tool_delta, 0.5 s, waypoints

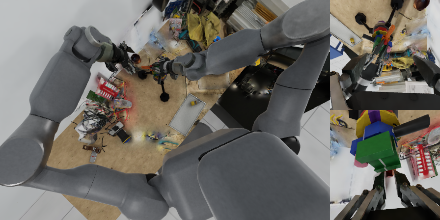R -65 862 329, -63 72 28, -39 2 -92, 20. L -128 759 317, 40 90 18, -35 -3 94, 87. Camera 1094, 0 99 12, 100 0 0

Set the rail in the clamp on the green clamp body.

R499499458499503498503 L511489496502489484461
